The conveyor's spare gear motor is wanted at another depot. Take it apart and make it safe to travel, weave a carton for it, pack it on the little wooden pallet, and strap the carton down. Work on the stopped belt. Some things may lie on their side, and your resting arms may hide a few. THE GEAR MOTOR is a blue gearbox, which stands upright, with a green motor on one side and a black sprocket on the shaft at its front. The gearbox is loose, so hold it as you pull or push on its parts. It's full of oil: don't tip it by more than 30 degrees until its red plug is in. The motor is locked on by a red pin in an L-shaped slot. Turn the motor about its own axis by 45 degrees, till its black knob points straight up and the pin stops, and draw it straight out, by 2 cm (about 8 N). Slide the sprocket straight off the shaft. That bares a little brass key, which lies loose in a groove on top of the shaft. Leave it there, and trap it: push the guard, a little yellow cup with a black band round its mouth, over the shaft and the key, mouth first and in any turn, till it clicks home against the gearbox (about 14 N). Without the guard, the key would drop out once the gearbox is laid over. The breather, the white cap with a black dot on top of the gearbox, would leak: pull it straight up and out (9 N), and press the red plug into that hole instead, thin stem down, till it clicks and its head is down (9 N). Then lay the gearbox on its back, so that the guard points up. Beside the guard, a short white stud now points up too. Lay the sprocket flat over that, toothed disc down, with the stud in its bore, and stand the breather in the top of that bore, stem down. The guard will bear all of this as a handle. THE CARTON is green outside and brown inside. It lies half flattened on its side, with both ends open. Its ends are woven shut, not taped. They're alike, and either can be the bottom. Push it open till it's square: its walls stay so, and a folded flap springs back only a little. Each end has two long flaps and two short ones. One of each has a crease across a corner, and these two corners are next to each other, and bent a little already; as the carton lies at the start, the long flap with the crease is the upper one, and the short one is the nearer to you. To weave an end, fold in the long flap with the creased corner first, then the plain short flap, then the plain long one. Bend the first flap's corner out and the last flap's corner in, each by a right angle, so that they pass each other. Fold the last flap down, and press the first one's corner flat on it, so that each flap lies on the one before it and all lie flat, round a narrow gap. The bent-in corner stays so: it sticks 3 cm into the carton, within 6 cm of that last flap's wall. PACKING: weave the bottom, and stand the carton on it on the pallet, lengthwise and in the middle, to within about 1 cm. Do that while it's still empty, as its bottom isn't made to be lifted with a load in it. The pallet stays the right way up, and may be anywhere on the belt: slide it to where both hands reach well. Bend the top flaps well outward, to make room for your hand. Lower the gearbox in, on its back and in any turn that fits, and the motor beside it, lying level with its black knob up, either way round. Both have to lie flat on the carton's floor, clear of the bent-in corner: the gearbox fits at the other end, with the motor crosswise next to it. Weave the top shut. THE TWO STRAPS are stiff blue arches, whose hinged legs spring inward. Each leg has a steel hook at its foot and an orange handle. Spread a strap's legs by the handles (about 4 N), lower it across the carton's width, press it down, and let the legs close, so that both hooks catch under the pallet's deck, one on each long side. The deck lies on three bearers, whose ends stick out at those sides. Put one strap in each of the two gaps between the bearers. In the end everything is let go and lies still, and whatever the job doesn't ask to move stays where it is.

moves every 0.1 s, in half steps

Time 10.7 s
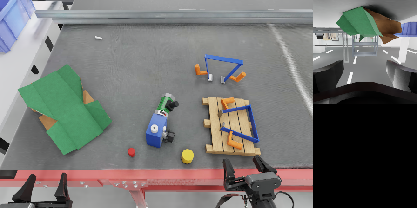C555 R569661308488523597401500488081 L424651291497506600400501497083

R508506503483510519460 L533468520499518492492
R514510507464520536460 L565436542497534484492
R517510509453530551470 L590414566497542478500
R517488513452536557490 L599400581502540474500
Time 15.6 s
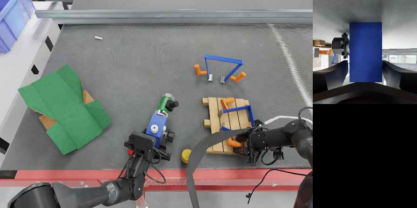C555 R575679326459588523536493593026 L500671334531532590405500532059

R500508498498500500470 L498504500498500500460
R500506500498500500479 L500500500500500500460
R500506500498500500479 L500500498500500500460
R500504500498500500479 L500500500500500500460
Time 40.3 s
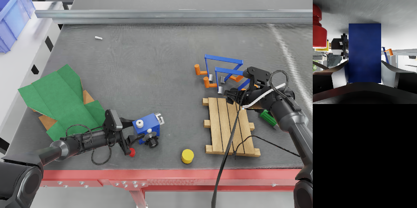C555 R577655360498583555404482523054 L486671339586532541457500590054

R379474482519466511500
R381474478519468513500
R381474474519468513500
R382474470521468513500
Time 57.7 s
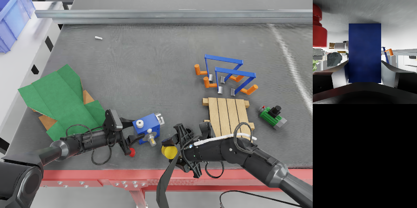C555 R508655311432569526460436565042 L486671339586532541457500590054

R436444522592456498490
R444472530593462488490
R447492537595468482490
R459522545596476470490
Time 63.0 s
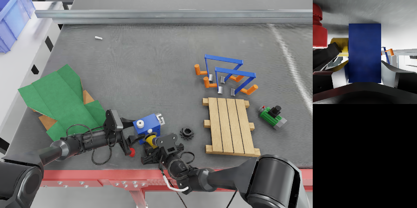C555 R497682331451548572413475458042 L487671339586532540458500591054

R507504488
R507504488
R507504490 L496500502
R507506490 L496500502
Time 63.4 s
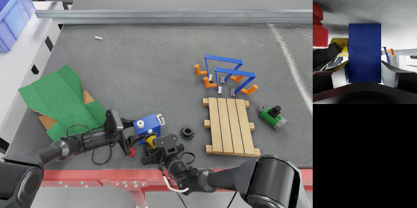C555 R497682331451548573413475458042 L487671339586532540458500591054

R507506490 L496500502
R505504490 L496500502
R505504492 L496500504
R504504496 L496500506
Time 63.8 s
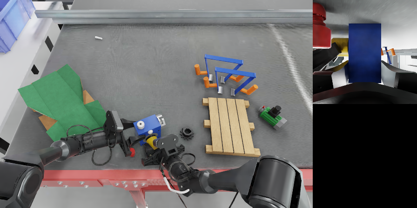C555 R497682330451548573413475458042 L487671338587532539459501591054

R502504496 L495500508
R502504498 L496500506
R502504498 L496500506
R502504498 L498500506
L498500504
L498500504
L498500504
L498500504
L498500504
L498500504
L498500504
L498500504
L498500504
L498500504
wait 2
R500502502498502498517
R500502504498504498517
R500502504498504498514
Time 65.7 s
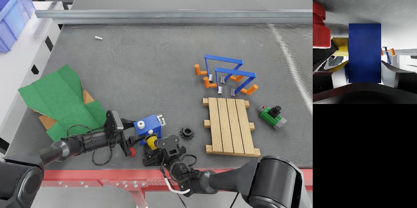C555 R499684329453551572412474460057 L487671338586532539458501591054

R494490506
R499474490506498502500
R506464474506498502500
R506450472508496503489
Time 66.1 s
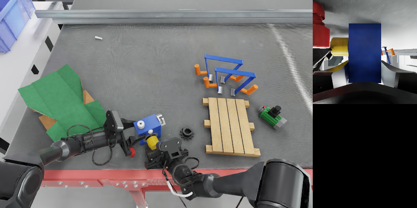C555 R501682326453553571412474461055 L487671338586532540458501591054

R501442480510496501489
R490436497510494499494
R481434509510492497500
R473424520512486497500
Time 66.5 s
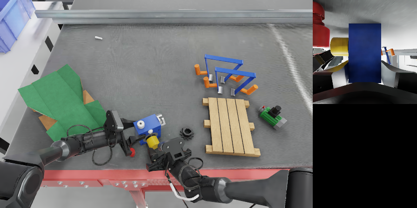C555 R502675323452552570413476458047 L487671338586532540458501591054

R466412526516484495500
R459398537520478493500
R455392543523474489500
R446398557529466486500
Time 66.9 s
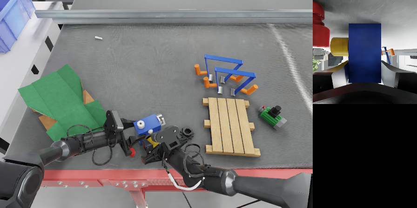C555 R496662328445549568418483446047 L487671338586532540458501591054

R439408568535460482500
R450444559531466484500
R459478545525474486500
R474494528514486493500
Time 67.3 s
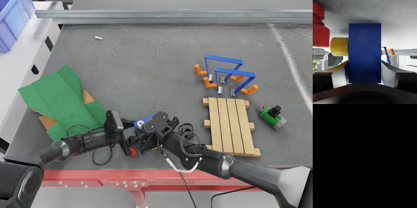C555 R490656335438546563428498430047 L487671338586532540458501591054

R483490521508494501500
R487478519506498504500
R489474519506502504500
R491474519508502507500
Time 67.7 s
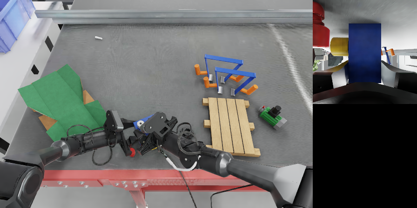C555 R489657335437547562430499428047 L487671338586532540458501591054

R491474519508502505500
R493478516506502504500
R495482512506502504500
R499488508
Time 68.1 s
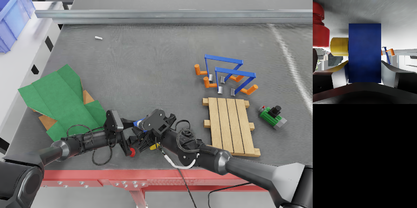C555 R488655337436545563430500429047 L487671338586532540458501591054

R502494504
R500496502
hold
hold
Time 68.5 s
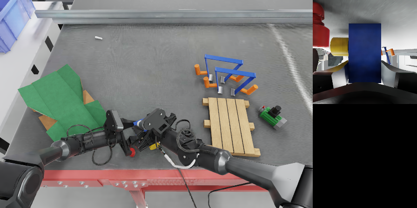C555 R488654337436544563429500429047 L487671338586532540458501591054

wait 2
R491518509
R483536517
R483538517
R487528513
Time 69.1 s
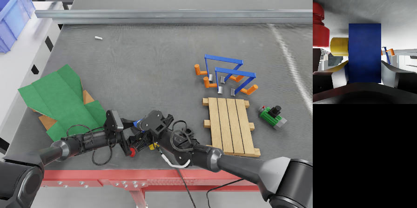C555 R486660339437545563429500429047 L487671338586532540458501591054

R493512510
R495504508
R498498504500498502488
R500496502500498502488
